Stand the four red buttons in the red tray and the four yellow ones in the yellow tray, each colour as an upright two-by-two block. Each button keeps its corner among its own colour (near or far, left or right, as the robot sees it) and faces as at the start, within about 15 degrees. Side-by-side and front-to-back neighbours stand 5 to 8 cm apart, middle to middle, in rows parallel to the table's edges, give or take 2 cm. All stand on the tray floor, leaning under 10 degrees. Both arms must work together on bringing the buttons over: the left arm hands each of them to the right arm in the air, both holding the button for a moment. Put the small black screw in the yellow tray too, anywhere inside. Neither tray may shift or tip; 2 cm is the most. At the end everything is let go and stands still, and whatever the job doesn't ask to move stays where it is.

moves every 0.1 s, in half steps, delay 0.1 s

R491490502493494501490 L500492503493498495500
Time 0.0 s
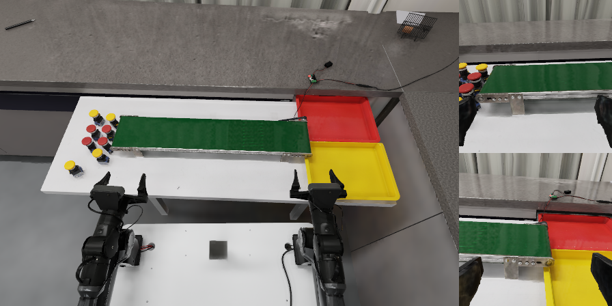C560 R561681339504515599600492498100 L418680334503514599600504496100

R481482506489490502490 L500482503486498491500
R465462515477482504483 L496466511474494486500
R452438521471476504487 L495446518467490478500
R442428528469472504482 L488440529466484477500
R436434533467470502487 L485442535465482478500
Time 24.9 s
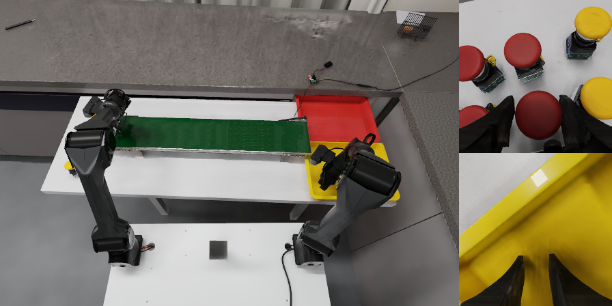C560 R583720350485599505559505580022 L375702396440579512524504597037

R503408546522488486500 L493404495
R498412552528486483500 L496408496507500493490
R495416561531484483500 L499410496515502484490
R492420569534482481540 L516420500521500473490
R490424576537480478540 L531430502526500466490
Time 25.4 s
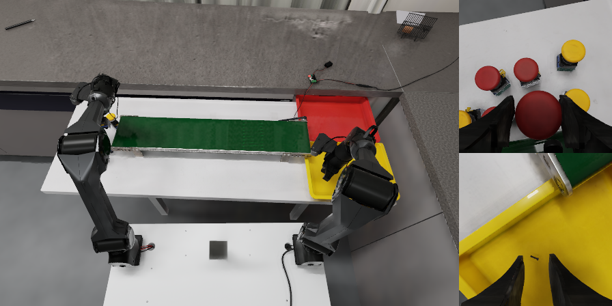C560 R581707357491598516552491585037 L375685396446583516524497597037

R486426581541480477534 L553450506529498461490
R486428587544480477515 L567464510530496458490
R483428592548480479505 L577478515528492456490
R481426594548478479500 L582490518527488455490
R477424595549478480500 L585496518524484455490
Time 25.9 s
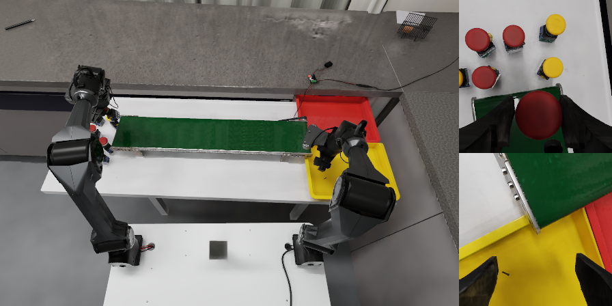C560 R576701368497595531537472589071 L387678395469592525514478597037

R472424595552478481500 L588496521523482453490
R467422596554480482500 L592494523521480452490
R463420594554480482500 L596494524519478452490
R459420590553480485500 L598494523514476450490
R456420587553480485500 L598494523512476450490
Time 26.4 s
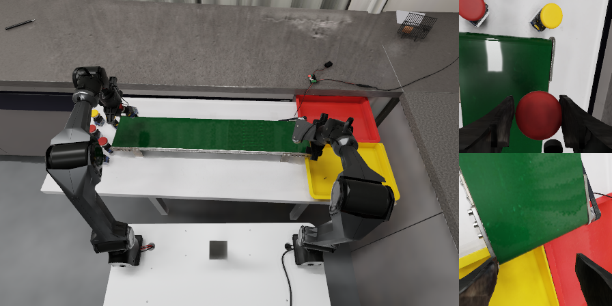C560 R567695380498587550521451585071 L402678397491595529491470595037

R454420584553480485500 L598494520509476447490
R450418582553482488500 L598492517506476447490
R447416579555482489500 L598492517503476446490
R446416577555482489500 L598494517500476446490
R442418573555482489500 L598496517498476443490
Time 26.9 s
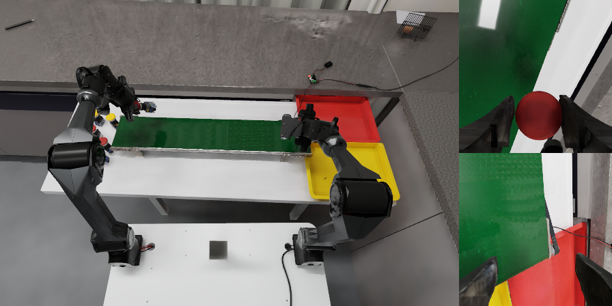C560 R556690390494575566506434575071 L418677398514594531468475591037

R439414570554482492500 L598498517497476442490
R436412567556482494500 L600500516494476442490
R434408564557482495500 L600500516492476440490
R430406559558482497500 L601498518492476440490
R427404556560482498500 L598496520492474440490
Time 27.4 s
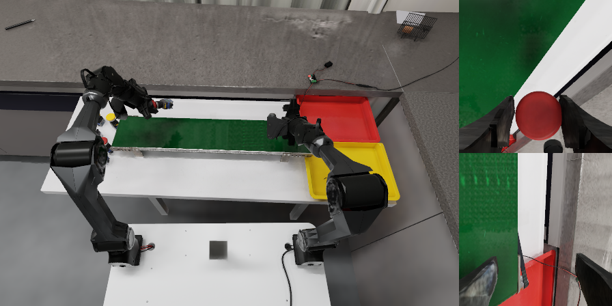C560 R543687398487562577494422562071 L433678398538588528451493587037

R425402551560482498500 L598494523492474440490
R422400548559484501500 L598490523491472439490
R419396542559484501500 L598488523490472437490
R421394538559484504500 L598486523487472437490
R422394532561484505500 L598486523487474437490
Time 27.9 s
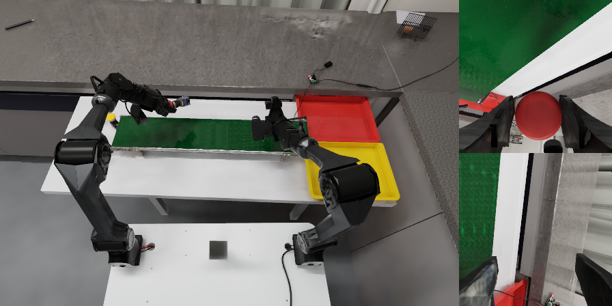C560 R528685402478548585484412545071 L449678400559576529442515580037

R419394526561484505500 L596484522484472437490
R417394520562484507500 L596482522483472435490
R415394516560484508500 L595480523481472437490
R417396515560484511500 L594480521478472436490
R420396512559486512500 L592478520478474439490
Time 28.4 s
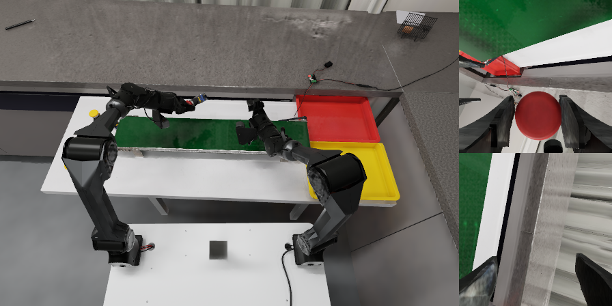C560 R512684403467533589479406527071 L466679402575558531440540570037

R443394511552490513500 L566478517483478451490
R448394511549490513500 L557476516484480455490
R451396511549492513500 L553474517484482458490
R452396513549492513500 L551474516483482459490
R455392516547492514500 L547476511485484465490
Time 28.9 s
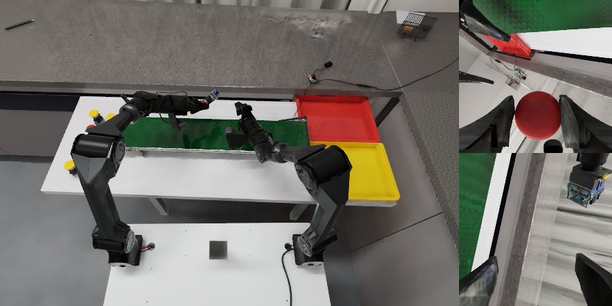C560 R503687403462526589477404518071 L476679403582546533444556561037

R462388520546494516500 L542476511488486468490
R466384519544496517500 L536474511488488471490
R468384518543496515500 L531474510489490472490
R474382515541496517500 L525474510492490475490
R476384518541496517500 L525470510493490477490
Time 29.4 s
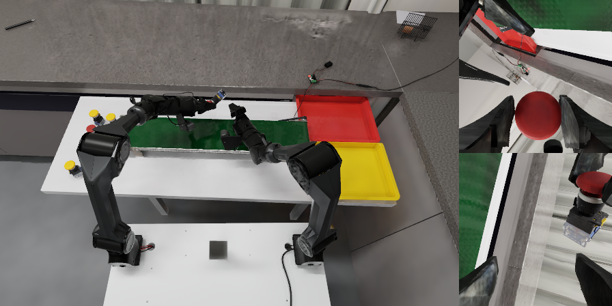C560 R499689404459523588476404514071 L481680404584542534446561557037

R479384521540498518500 L528470510493490477490
R477386523540498518500 L528470510493492477490
R479382519540498518500 L524470509493492480490
R481378514540498518500 L516466510494492478490
R484376512539498517500 L515464511494492478490
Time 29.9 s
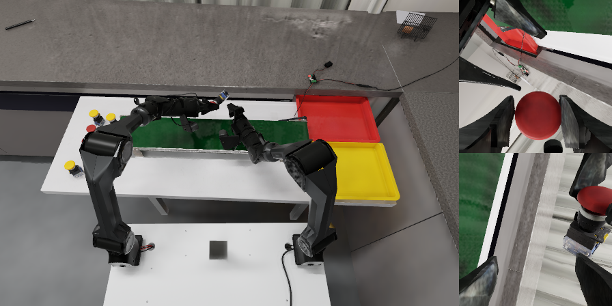C560 R497690405459523588476404514071 L484681404584542534446562556037

R485376513539498517500 L514464509494492478490
R485376513539498517500 L512464511494492478490
R487376512539498517500 L514464509494492478490
R488388508536498516500 L511468509496494480490
R493414504529498512500 L510474505497496484490
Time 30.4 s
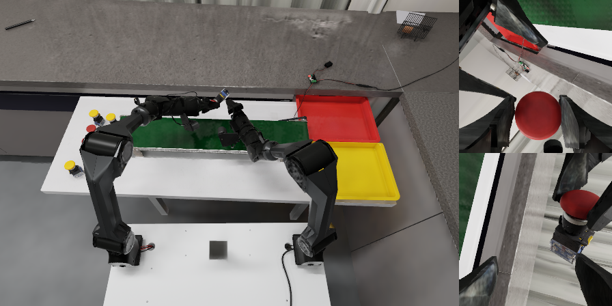C560 R496682407458514590480402505071 L484679405585539536447565554037

R497446503519500507500 L505482503498498489490
R500470500511500504500 L506488500499500493490
R500486500505500503500 L504494499
R501494501
hold
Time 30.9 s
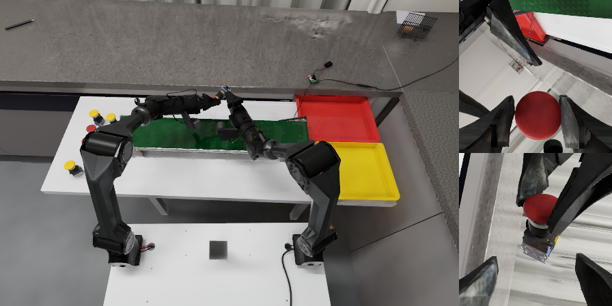C560 R495675407457505590483402497071 L485677405586535537449568553037

hold
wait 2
R492498509
R483496520
R475500535
R472512544
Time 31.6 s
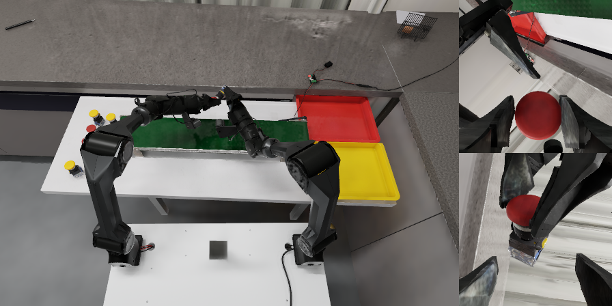C560 R493671410457501590485401494071 L485677405586535537450568553037

R475520541495502497500
R481522536495502497500
R487520528495502497500
R493516522 L503500495
R498512515
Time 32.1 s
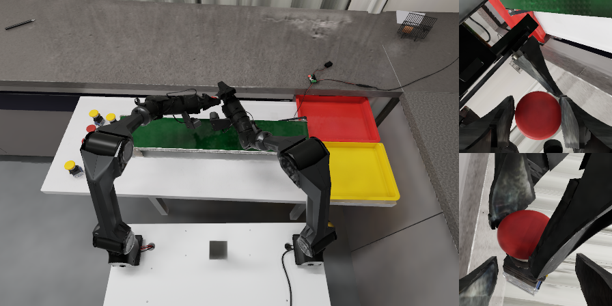C560 R488673417457502590484401494071 L486676405586535537450568553037

R499512511
R500514506496500498460
R503514503496500498460
R501508501497502500460
R500496500500500500468
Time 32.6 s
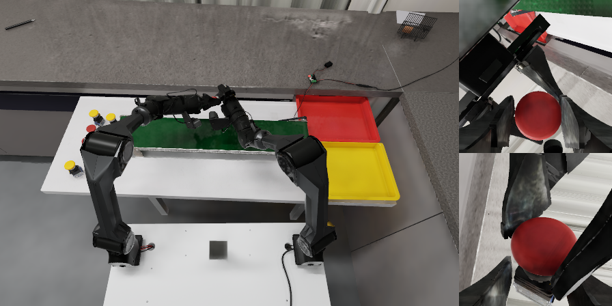C560 R488675418457504590483402497044 L486676405586534537450568554037

R503496500500500500468
R503496500500502500468
R500496500 L497502500499498501514
L499502501499498501512
R503496500 L499502501499498501508
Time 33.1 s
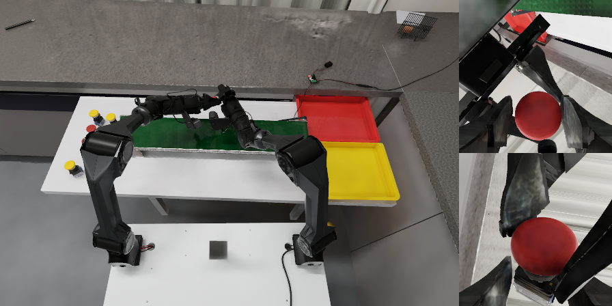C560 R488675418457504590483401497044 L486676405586535537450568553048

R501496501
hold
hold
L488496495
L477490489
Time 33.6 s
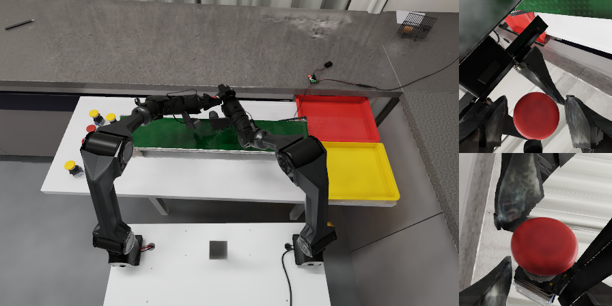C560 R488675418458505590483402497044 L485677405586535537449568552048

R510500499 L460484482
R520502498 L446478478
R544508496498504504490 L441478475503502503500
R568514496497508508490 L439480474505504506500
R582516497495516518490 L441488475510508518500
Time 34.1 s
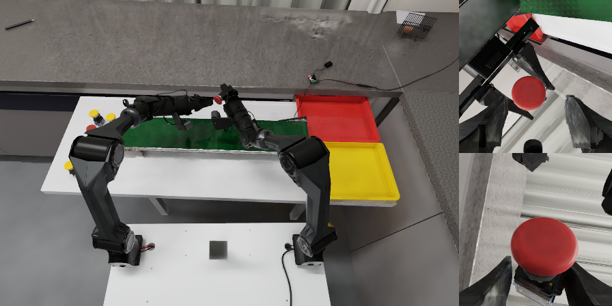C560 R494675418459505591484401498044 L476673401585537538447567553048

R588514497493524525490 L440494478513508526500
R588514497491526529490 L442502479514510533500
R591516497491528532490 L442508482512510535500
R594518497492528534490 L441512485512510535500
R592520496492528534490 L438512488512510535500
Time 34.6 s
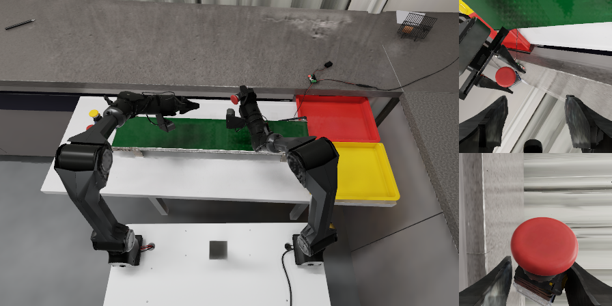C560 R511676417475503597503400504044 L464672396578551536439549563048

R592522496492526534490 L438510491513510536500
R591522497492526534490 L438510493513512536500
R590522496494526532490 L438512496512512538500
R590524496494524532490 L436514498512512538500
R591524494495524534490 L435516499512512538500
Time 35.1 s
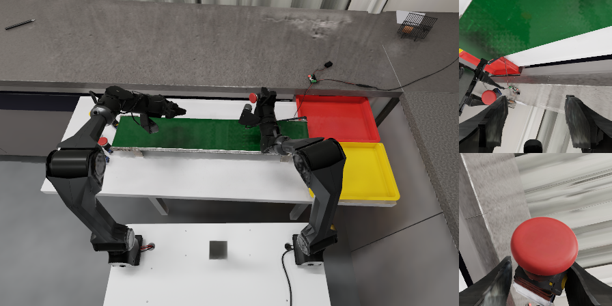C560 R529678417494504600527404505044 L453673392567566533436529572048

R590526493495522534490 L433516500513514539500
R587526493495522534490 L432516501513514539500
R587526493497522532490 L432518501510514539500
R587528493498522534490 L432518504510514539500
R587528493498522534490 L432518504510514539500
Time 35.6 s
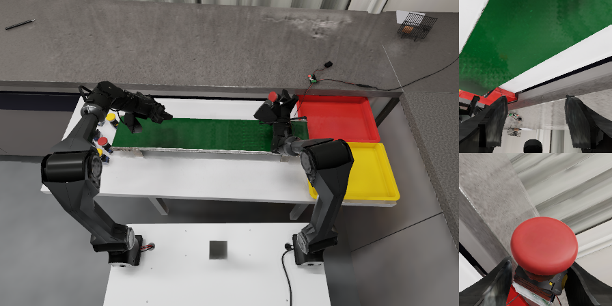C560 R547680416510506599550413500044 L441675389554579531441509580048

R587528493498522534490 L429518504510514539500
R587528493498522534490 L429516504509516540500
R587532493498522534490 L428516503509516540500
R584534492498522534490 L426518504509516543500
R583538491497522532490 L425518505509516543500
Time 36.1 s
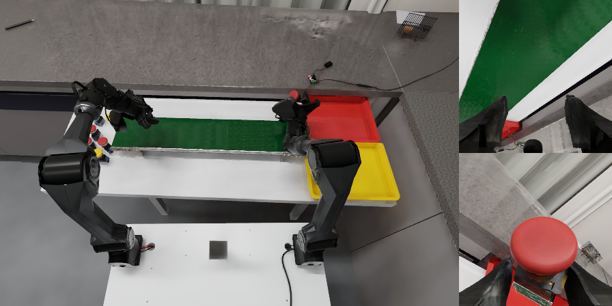C560 R565681416526507596568428487044 L430676386537588528451493587048

R583538491497522532490 L425518505507518542500
R583538494498522534490 L423516507506518543500
R584536495498522534490 L422516505504518544500
R582534497499522533490 L422516505504518544500
R582534497499524533490 L420516506504520544500
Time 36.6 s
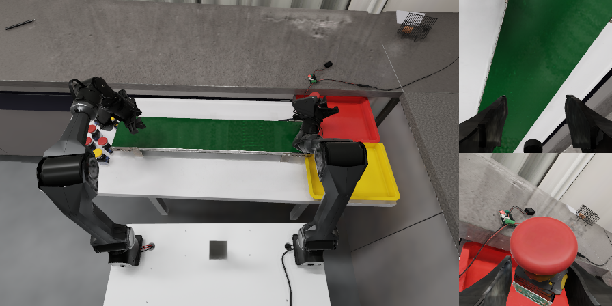C560 R582684414540513591579445473044 L419679384519595524466483592048

R581538498499524533490 L420516506503520546500
R581542501499524533490 L417516506501520547500
R581550504497524532490 L417516506499520547500
R580554506497524532490 L417518506499522547500
R579558511497524532490 L416518505497522548500
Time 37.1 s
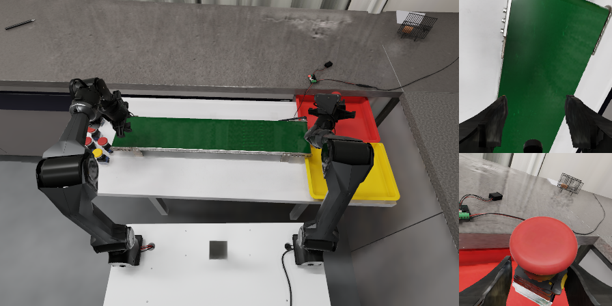C560 R599686414554520582582465455044 L408680381500598522482479596048

R577560512497524532490 L416522505496522549500
R574562517497524532490 L417524506493520549500
R571564520497526532490 L419526508493520549500
R567568524495526531490 L419528511491522550500
R564570527494526529490 L421532511488522550500
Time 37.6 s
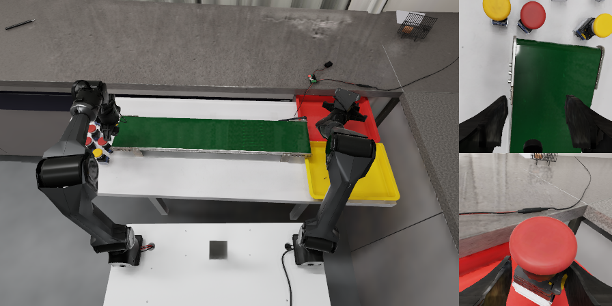C560 R615693418564531570576485437044 L397682378478596517496482598048

R559572531494524529490 L424536514486522550500
R557574535494524529490 L426538512486522550500
R552574537494520527490 L430540514484522551500
R544572538494514524490 L434538516484520549500
R526556530493506517490 L446530518489518539500
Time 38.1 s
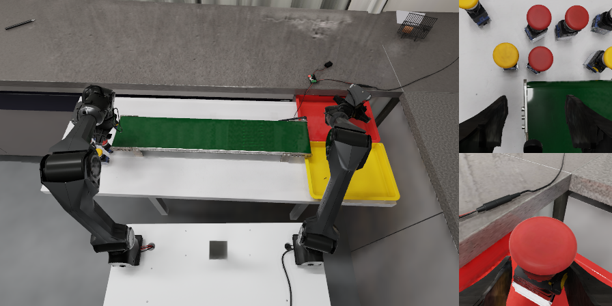C560 R628704424572542555561499421044 L387688377457590510507493599048

R518550527492496509490 L452530518489518536500
R514546528493490504490 L454530517488516535500
R511540528496488501490 L456528517488516535500
R504540526496486501490 L461528519488516529500
R500536524497486503490 L463526519491516524500
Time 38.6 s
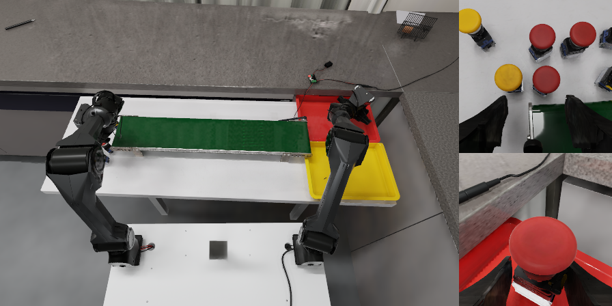C560 R634711426573546550557499418044 L383693377446584506510499600048

R494532524499484501490 L466526519493516522500
R493524522499484501490 L469522517494516521500
R492522521497486500490 L469520517493516519500
R490522519497486500490 L472520517493516517500
R490522516497486500490 L473518518493516517500
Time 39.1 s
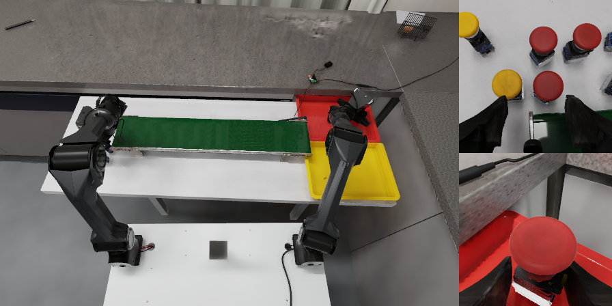C560 R634716428573546550557499418044 L381696377444582506510500599048

R489520515497486500490 L474514515493514517500
R489518515499486501490 L474510515493514517500
R488516513499486501490 L474508515495514515500
R489514512496488501490 L475508514495516515500
R489514512496488501490 L475506514493516517500
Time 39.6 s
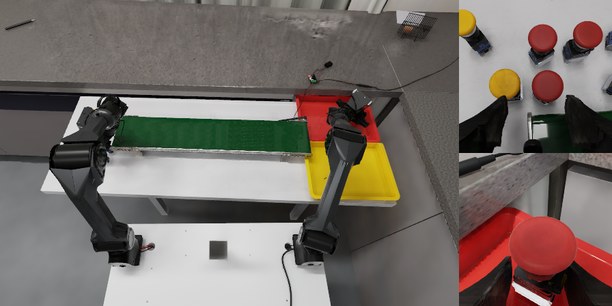C560 R634717428573546551558500418044 L381697378443582506511500599048

R489514512496488501490 L477504513495514515500
R489512512496488501490 L481498509496510511500
R489508512496488501490 L487496506498506507500
R491506511497488500490 L491496502498504504500
R495504507497492500490 L496496501
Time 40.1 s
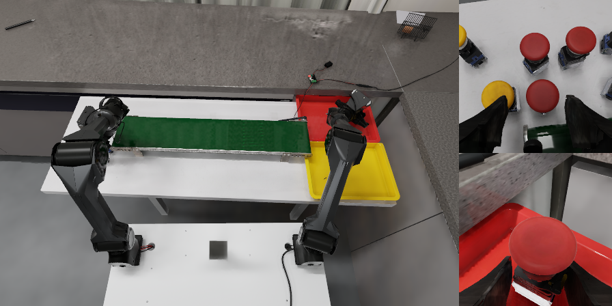C560 R633718429571547553560499420044 L378698379439579508516503599048

R497504503
R499504499
R500504497
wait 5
R499504499
R501506499
R500508500
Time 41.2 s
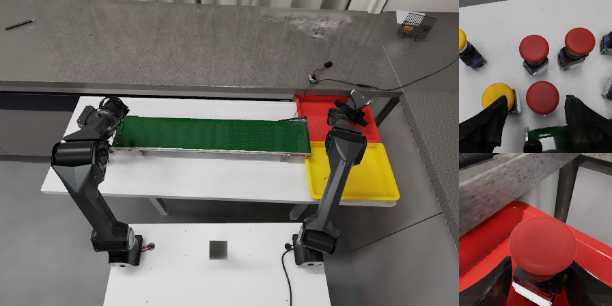C560 R633719430570547554562499421044 L378698379439579508517503598048

R500508500
R500506500
R500504500
R500506500
R500508500
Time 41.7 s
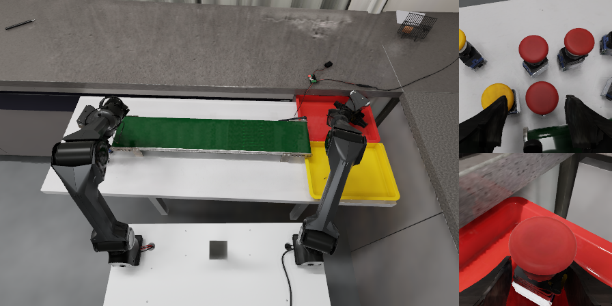C560 R633720429569548554562499422044 L378698379439579508517503598048

R500510500
R500512500
R500514500
R501516499
R500500500
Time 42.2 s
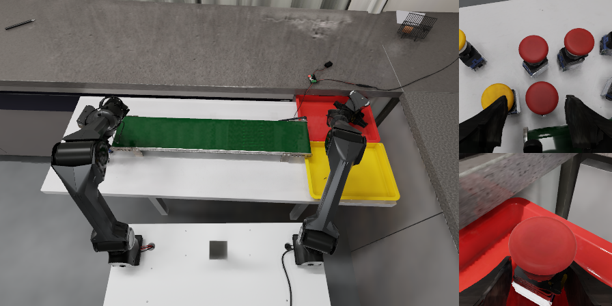C560 R633720430569547555562498422044 L378698379439579508517503598048

hold
hold
hold
hold
L497510500
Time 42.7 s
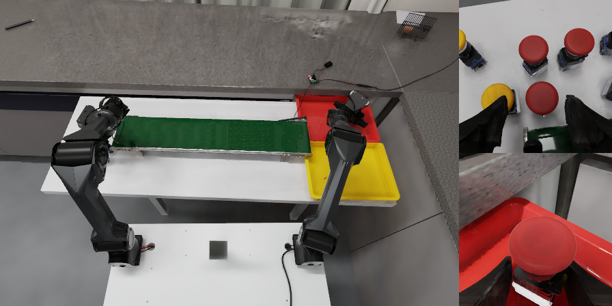C560 R633720430570547554562498422044 L378698379439579508517503598048

L493520501
L490532504500504500500
L488536505
L490536506500506500500
L491530505
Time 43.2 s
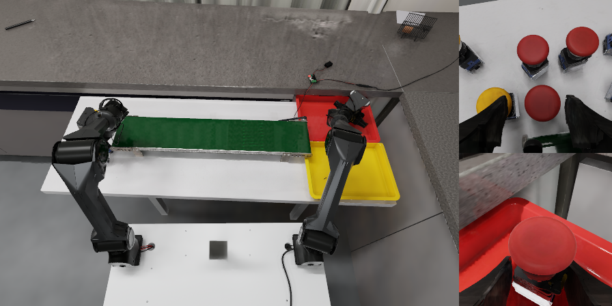C560 R633720430570547554562499421044 L376702380439579509519504598048

L494526502
L494526500
L494524500
L497520500
L497518500
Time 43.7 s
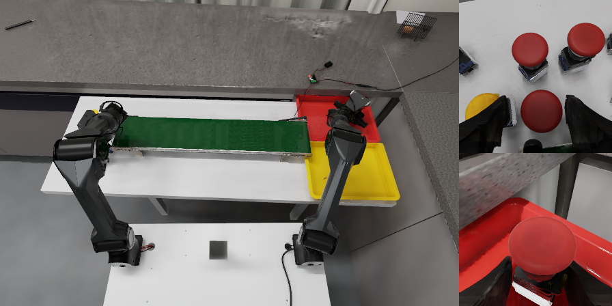C560 R633720430570547554562499421044 L374706380439579509519504598048

L497516500
L499514499
L501512499
L503510497
L503508497
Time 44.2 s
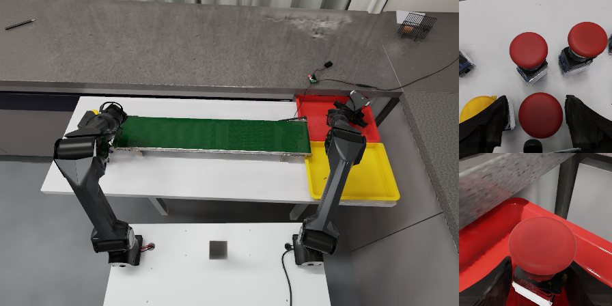C560 R633720430570547554562499421044 L374707381439578509519504598048

L503508497
L503508497
L501506499
L501504499
hold
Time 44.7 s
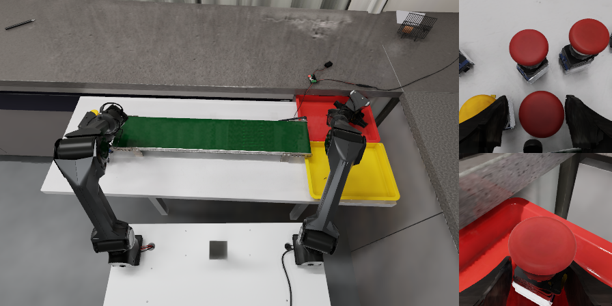C560 R633720430570547554562499421044 L374708380439579510520503598048

hold
hold
hold
R500500500500498500514 L500500500500502500474
R500500500500498500513 L500500500500502500474
R500502500500498500511 L500500500500502500486
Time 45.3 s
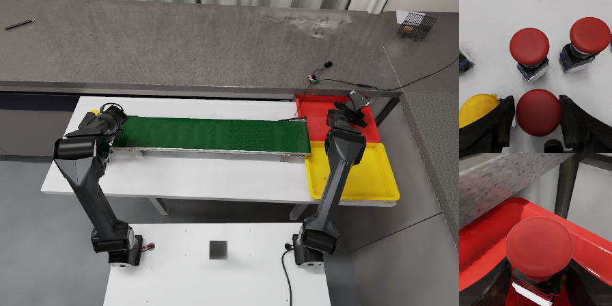C560 R633721430570547554562499421056 L374708380439579510520504598037

L500500500500500500486
R500496500 L500500500500500500486
R500496500
R501486499 L500486500
R503474500 L500474500
